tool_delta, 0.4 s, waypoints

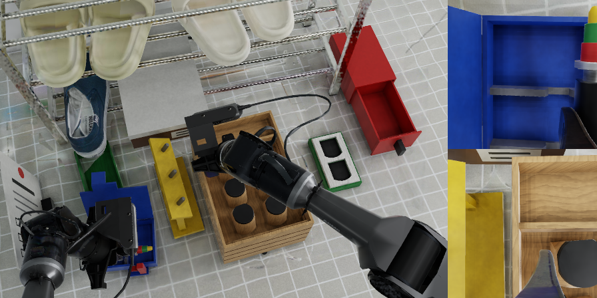R 5 836 398, -13 89 44, 96 0 28, 54. L -204 920 234, 23 97 10, 12 7 -99, 16. Camera 997, 0 90 44, 100 0 0

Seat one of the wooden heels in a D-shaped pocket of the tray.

R500500500500500500501 L625566406517546488484
